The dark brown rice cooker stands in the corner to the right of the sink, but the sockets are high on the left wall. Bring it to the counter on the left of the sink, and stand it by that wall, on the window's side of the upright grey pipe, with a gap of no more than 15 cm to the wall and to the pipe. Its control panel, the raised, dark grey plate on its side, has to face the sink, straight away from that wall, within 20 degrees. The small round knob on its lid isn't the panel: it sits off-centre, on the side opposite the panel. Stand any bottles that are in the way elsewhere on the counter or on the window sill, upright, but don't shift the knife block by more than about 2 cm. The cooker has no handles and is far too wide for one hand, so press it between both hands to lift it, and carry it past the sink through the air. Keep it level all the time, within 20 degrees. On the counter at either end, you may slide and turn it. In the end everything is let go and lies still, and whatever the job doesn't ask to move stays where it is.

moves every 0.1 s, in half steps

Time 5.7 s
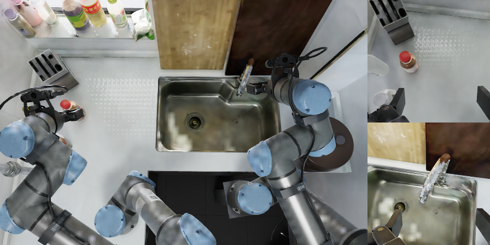C575 R571711341492587548599500515088 L403713316492587548599500516088

L493506505498504502500
L475520516493512503500
L450546535485524506500
L429572554479536507500
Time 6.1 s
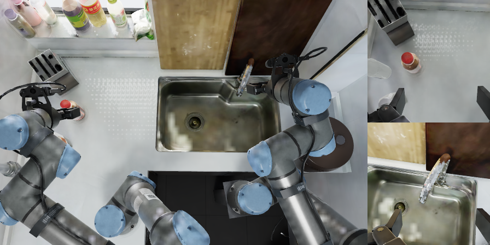C575 R571711341492587548599500515088 L397718320495590544600503506088

L417600568472546508500
L414622576471554508500
L417640578471558506500
L428652576473560504500
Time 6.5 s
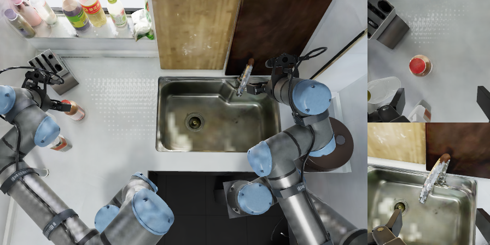C575 R571711341492587548599500515088 L382741333503596527596505472088

L441654568475556502500
L455642556477550503500
L469614542482540501500
L482574526490526500500
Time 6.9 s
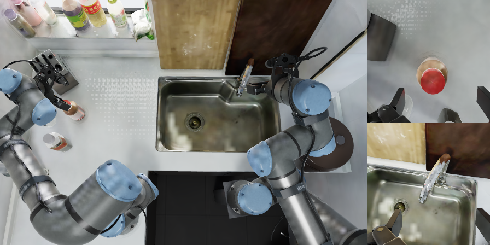C575 R571711341492587548599500515088 L374765343508599512583501444088

L492534511496512499500
L497510504
hold
hold
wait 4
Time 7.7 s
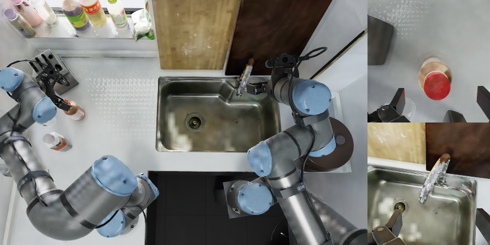C575 R571711341492587548599500515088 L374768344508599511581500441088

L498512500500500500488
L496524499500500500488
L496532499500500500488
L496532497
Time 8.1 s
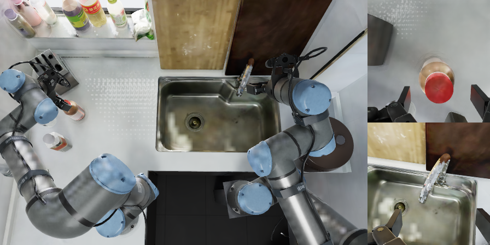C575 R571711341492587548599500515088 L373772344508599511581500441075

L498532498500500500487
L498532498500500500487
L500532500500500500487
L500530498
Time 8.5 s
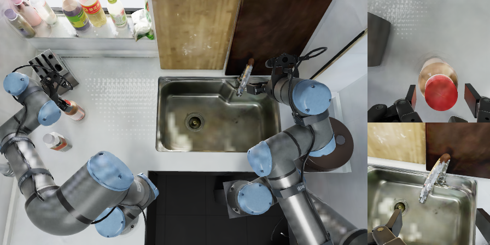C575 R571711341492587548599500515088 L373777344508599511581500441062

L500520498500500500460
L500508498500500500460
L500502500500500500460
L500502498498500500460
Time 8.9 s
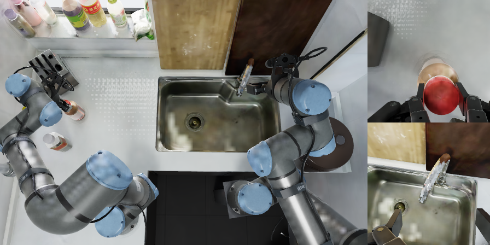C575 R571711341492587548599500515088 L373779344508599511581500441041

L500502498498500500460
L500502498498500500460
L500502498500500500460
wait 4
L500486498
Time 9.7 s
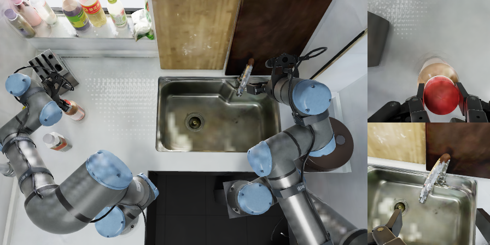C575 R571711341492587548599500515088 L373779344508599511581500441041

L500472498
L500438498
L498412500
L498432500
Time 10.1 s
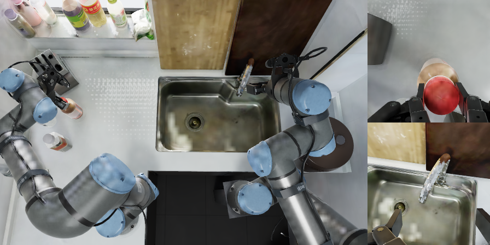C575 R571711341492587548599500515088 L373769344508599510581499441041

L500468500
L500494500
L500494500
L500494500
L500494500
L500494500
L500496500
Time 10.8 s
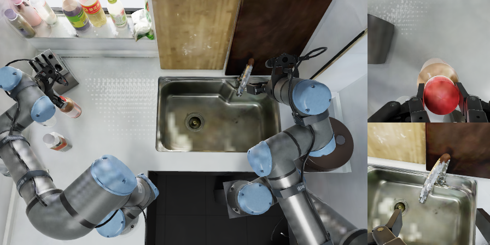C575 R571711341492587548599500515088 L373767344508599511581500441041

hold
L509498518500504500490
L541498563500518500490
L590502625500538500490
